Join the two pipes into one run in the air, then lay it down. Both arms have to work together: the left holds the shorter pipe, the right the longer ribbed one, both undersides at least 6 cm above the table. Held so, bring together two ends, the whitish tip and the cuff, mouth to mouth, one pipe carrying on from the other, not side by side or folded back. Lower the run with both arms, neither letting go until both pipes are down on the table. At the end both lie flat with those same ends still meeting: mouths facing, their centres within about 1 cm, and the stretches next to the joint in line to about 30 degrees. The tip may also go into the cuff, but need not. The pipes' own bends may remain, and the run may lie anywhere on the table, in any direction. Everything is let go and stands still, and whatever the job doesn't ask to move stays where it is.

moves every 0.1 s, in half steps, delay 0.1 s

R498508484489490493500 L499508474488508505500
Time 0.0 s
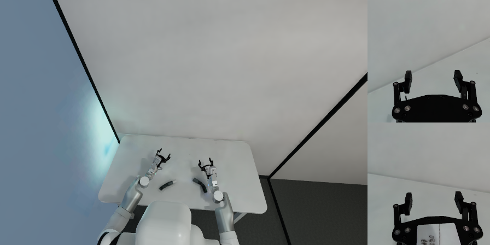C546 R544755398478494597597494522070e570761254 L471756414545497589587523456070e406758283

R499514470478478486500 L500514448479514512500
R504514463478476484500 L495514438478516516500
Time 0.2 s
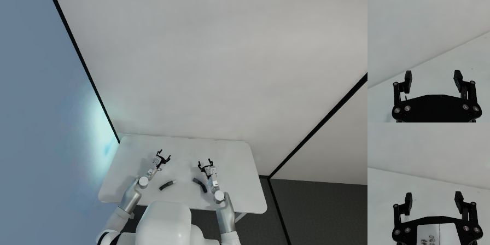C546 R543757395472501596596493528070e573760253 L472758411549503587585522452070e403757282

R504516461478476482500 L497516438477518514500
R502520462476476482500 L497518438477518514500
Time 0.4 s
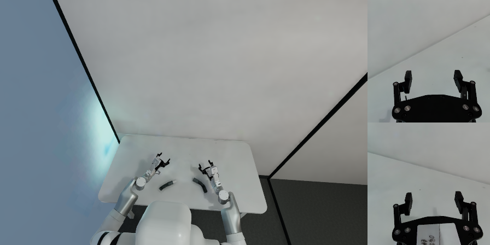C546 R543759392463511592592490538070e579757252 L472759404554514583580522445070e398755279

R504518463476476482500 L497520438475516515500
R502520464476476484500 L497520438475516515500
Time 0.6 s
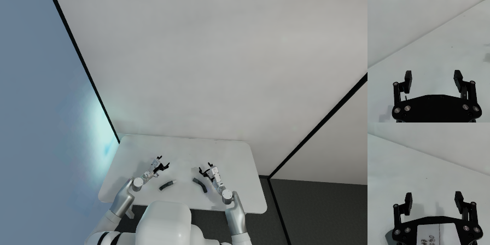C546 R543762387456522587588489547070e585753251 L471762398558524578575521438070e393752278

R502518466478476484500 L497520438477518514500
R502522466478474482500 L495524438477518514500
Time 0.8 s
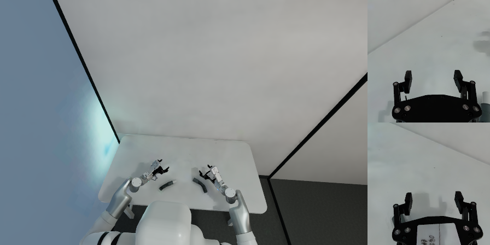C546 R543764383450532580582489556070e590749252 L472764391561534571570518431070e389749277

R502524466478474482500 L495526438478516516500
R504528465476476482500 L497528438478516516500
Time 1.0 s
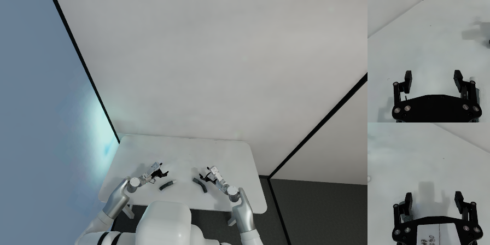C546 R542767379444542572576490565070e595745254 L471767385563544564565515425070e385746277

R504530465476476484500 L499528438475518515500
R503526470478478484500 L498526444477516512500
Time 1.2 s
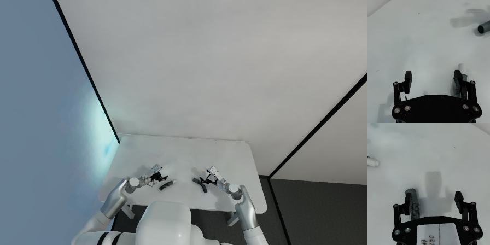C546 R542770375441551562569492572070e599741256 L471770378564553556559512420070e382743277

R505524475482482486500 L497522456483512512500
R502518482487484489500 L498520462485510510500
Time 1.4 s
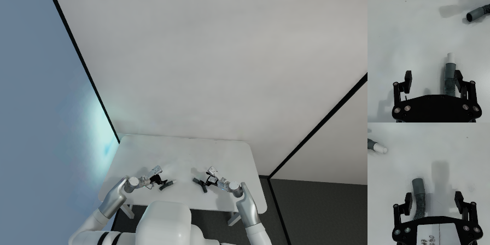C546 R542773372439559553562494578070e602738259 L471773372564560548555508417070e380741278

R503512492491492495500 L500510480492506505500
R503508494493494495500 L500508484494506505500
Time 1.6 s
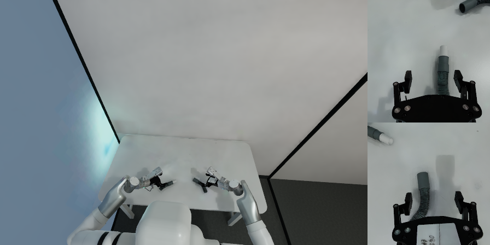C546 R542775370438563547558496581070e603736261 L471775369564563543552506415070e379739279

R503512488493494495500 L500510480492506505500
R503512490493494495500 L498510482492506505500
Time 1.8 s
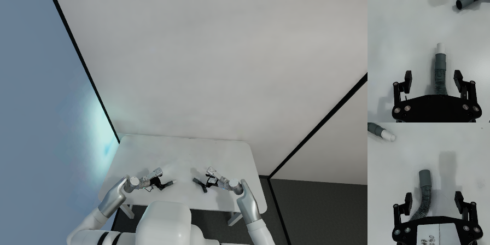C546 R542776369438565544556497583070e604736262 L471776367564565540550504414070e379739279

R503512492493494495500 L500508484494504503500
R501508494496494496500 L499508486494504503500
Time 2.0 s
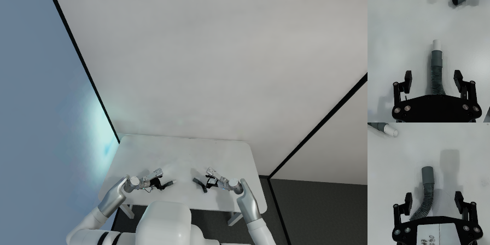C546 R542777367438567541554498584070e604735263 L471777365564567537548503413070e379738280

R501508494496494496500 L499510486494504505500
R503508494494496497500 L499508488494504505500
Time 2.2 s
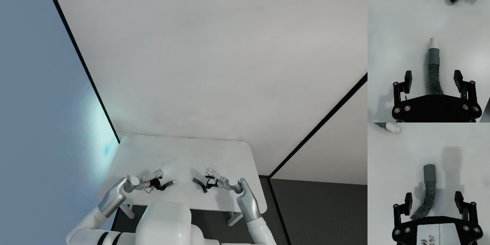C546 R542778367438568539552499585070e604734264 L471778364564569535547502412070e378738280

R503506494494496497500 L499508488494504503500
R502504498 L497504494
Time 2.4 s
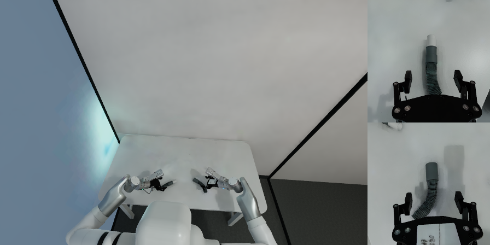C546 R542778366438570536551500586070e604734265 L471778362563570533546500411070e378737281

L498504498
hold
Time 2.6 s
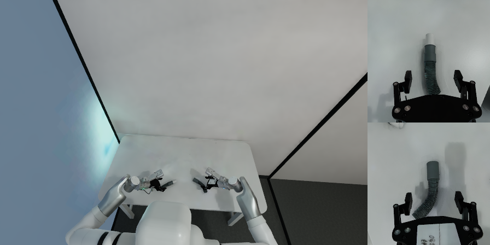C546 R542779366438570535550501587070e605734266 L471779362563570532545500411070e378737281

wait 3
R481520512 L515520508
R464538524 L526536517
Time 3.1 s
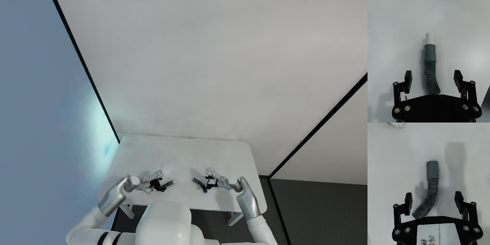C546 R542779366439571535550500586070e604734267 L471780362563571532545500411070e379738281

R468530518 L526528513
R473522515 L522524514
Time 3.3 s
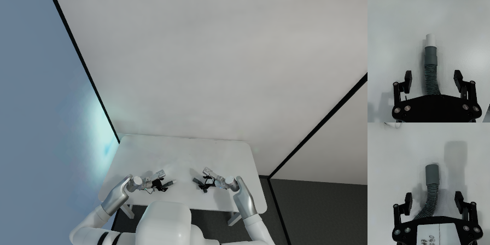C546 R539783368439571535550501587070e602737269 L473783364563571532545499411070e381740283

R476522519502498500500 L522524514502502500500
R473522515 L521522512
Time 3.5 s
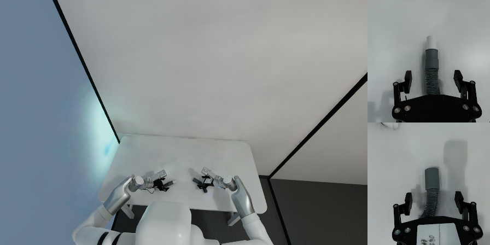C546 R536786370439571535550501587070e600738271 L475786365563571532545500411070e383741284

R487512509 L513512507
R489510507 L513510505
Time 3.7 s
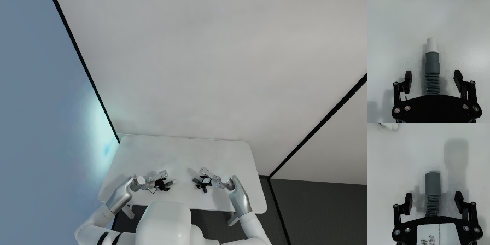C546 R534788371438571534549501587070e599740272 L477788366563571531545500410070e384742285

R489512509 L513510507
R487512507 L513510507
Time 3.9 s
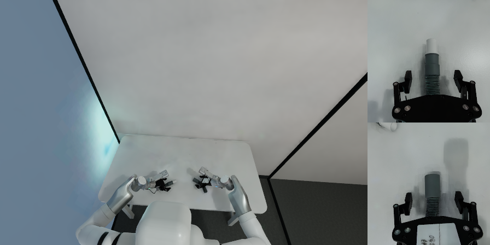C546 R533789372438571535549501587070e598740273 L478789366563571531544500410070e385743286

R489510507 L511510507
R490508505 L509508505
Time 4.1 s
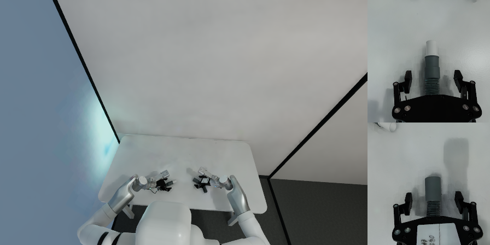C546 R532790372438571534549501587070e597741274 L479790367563571531544500410070e386744286

R490506505500500500486 L509506505500502500486
R490508505500500500486 L509508507500502500486
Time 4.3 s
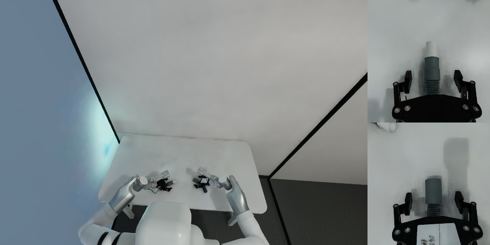C546 R531791373438571534549501587068e596742274 L480791367563571531544500410068e387744287

R492508505500500500491 L511506505502500500491
R496504502500500500460 L506504501502500500460
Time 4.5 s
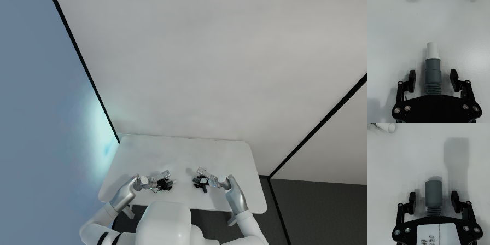C546 R530792373438571534549501587058e596742275 L480792368563571531544500410057e387745288

R498500502502500500460 L504500500500500498460
R498500502502500500460 L502500500500500498460
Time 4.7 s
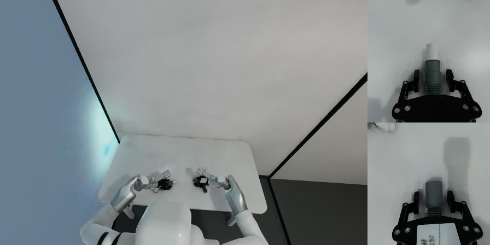C546 R530792373438571534549501587036e595742275 L481792368563571531544500410035e388745288

R498500500500498500474 L502500500500500500473
R498500500500498500474 L500500500500500500473
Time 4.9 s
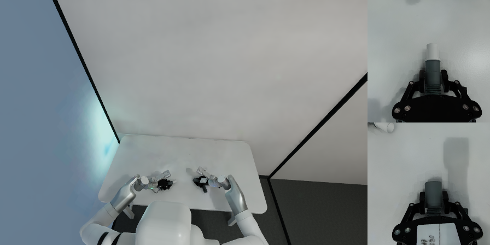C546 R530792373438571534549500587027e595742275 L481792368563571531544500410027e388745288

R500500500500500500474 L500500500500500500473
hold
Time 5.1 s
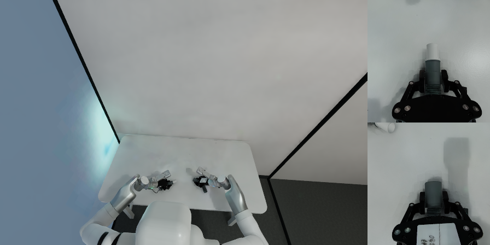C546 R530792373438571534549500587027e595742275 L481792368563571531544500410027e388745288

hold
hold
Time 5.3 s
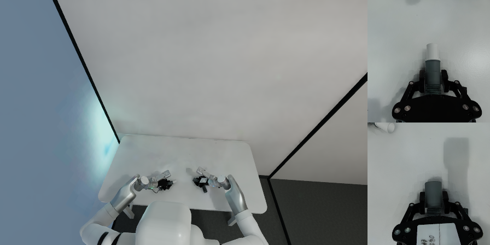C546 R530792374438571534549500587027e595742275 L481792368563571531544500410027e388745288

hold
R490472497500488500490 L510472501500510500490
R481446496500478500490 L521444504500520500490
R478434502504470500490 L522434514502526500490
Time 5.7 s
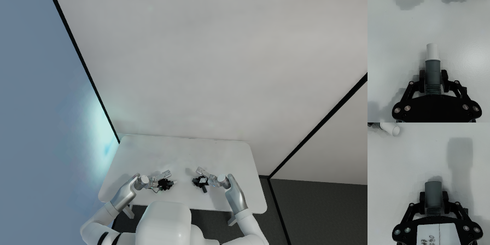C546 R528789372436571530544502590027e596741277 L483789367565571527539499408027e388744290

R476440501504464500490 L524440514502530502490
R474452501502464498490 L526448515504530502490
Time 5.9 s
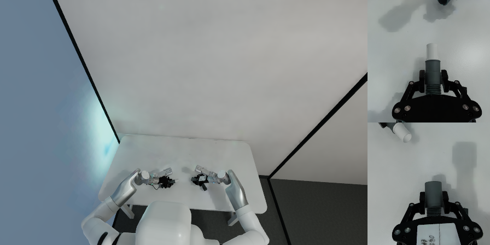C546 R526783371433571522532501595027e596738282 L485783367568571519529498404027e388741296

R468456501502464500490 L534452515504530500490
R464462498502462500490e493458563 L537464512502532500490
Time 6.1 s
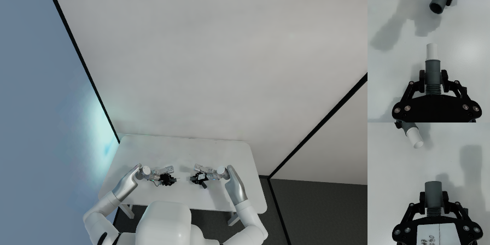C546 R523779371430571513519501598027e595736287 L488778368570571512518499402027e389738302

R462470498502462498490e491452565 L540468514502532500490
R482484502502480498490 L523480512502518500490
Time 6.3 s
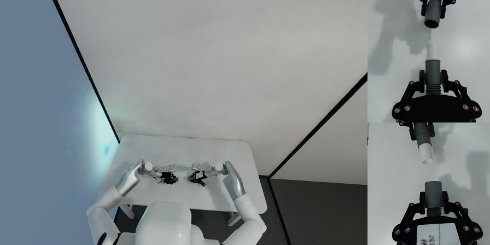C546 R518775370429570503505501600027e594732293 L492775369571571504506499400027e392736308

R494492505 L509492507
hold
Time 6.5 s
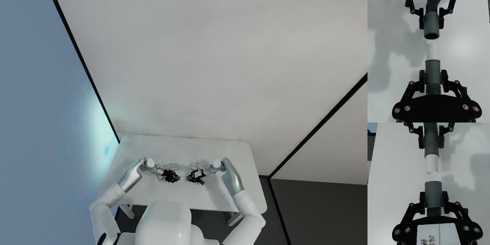C546 R517774370429571499499500600027e594730297 L494773370571570501501500400027e394735311

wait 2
R494500501
R488500497
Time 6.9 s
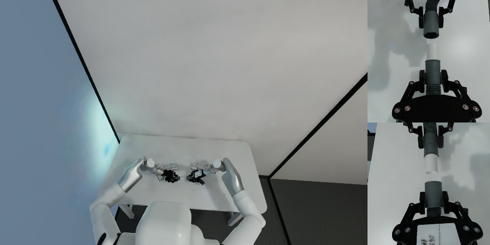C546 R517774370429571500500500600027e594730296 L494773370571571501501500400027e394735311

R483500496
R488500497e511474509
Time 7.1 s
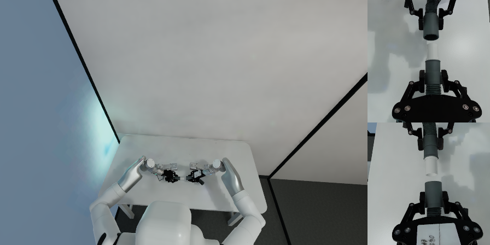C546 R516774370429571500500500600027e594729297 L494773370571570501501500400027e394735311

R488502497e511468513
R494500501
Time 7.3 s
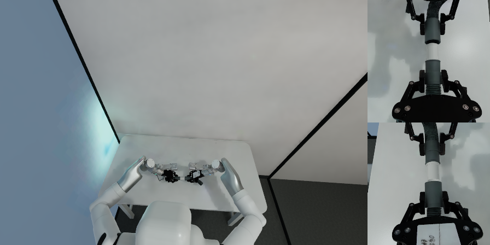C546 R514774369429570500500501600027e594728297 L494773370571570501501500400027e394735311

R492498499
R488498501
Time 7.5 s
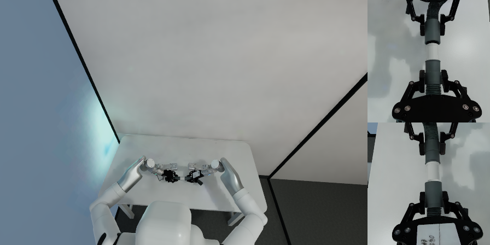C546 R513774369429571500500500600027e595726298 L494773370571570501501500400027e394735311

R484498502e501484512
R488498501e503478512
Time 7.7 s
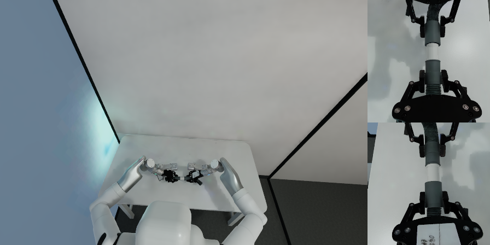C546 R512774369429570500500501600027e595726298 L494773370571570501501500400027e394735311

hold
hold
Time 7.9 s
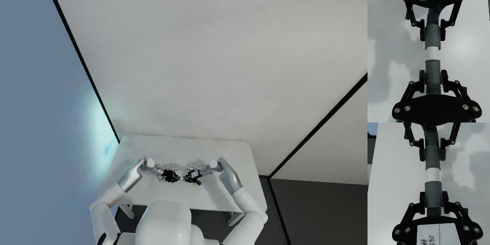C546 R511774369429570499500501600027e595724299 L494773370571570501501500400027e394735311

hold
hold
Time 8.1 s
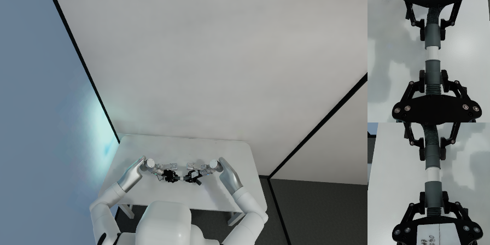C546 R511774369429571499500500600027e595724299 L494773370571570501501500400027e394735311

R502528500 L500530502
R502554500 L500554500
R502564496 L497564494
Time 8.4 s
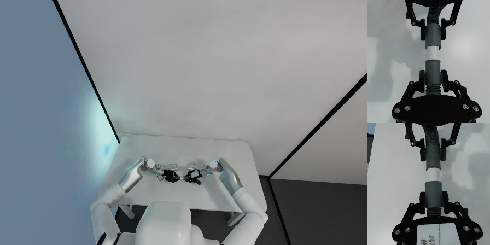C546 R511777370429570500500499600027e595725299 L494777371571570501501501400027e395735311

R500552496 L498552496
R500530498e497496506 L500530498
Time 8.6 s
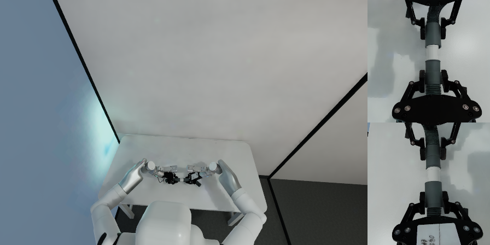C546 R511782370429571500500500600027e594726299 L494782370571570501501501400027e395737310

R498526496e499492508 L500524498
R502524500 L500524498
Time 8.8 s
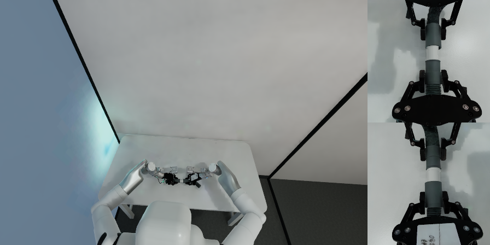C546 R511785369429570500500500600027e594726299 L494785370571570501501501400027e396738310

R502526498 L498526498
R500520498 L500522498
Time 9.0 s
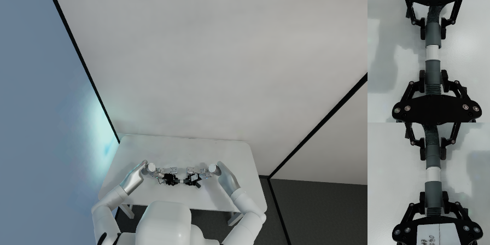C546 R511787370429571500500500600027e594726300 L494787370571570501501501400027e396738309

R500520498 L500518498
R500518498 L498518498
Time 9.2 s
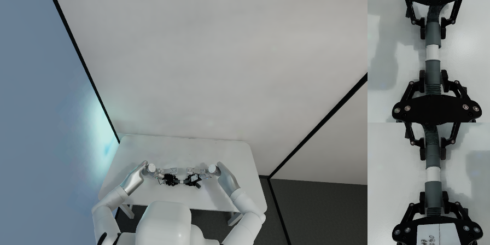C546 R512789370429571500500500600027e593727300 L494789370571570501501501400027e396739309

R498514498 L498512498
R500512498 L500512498
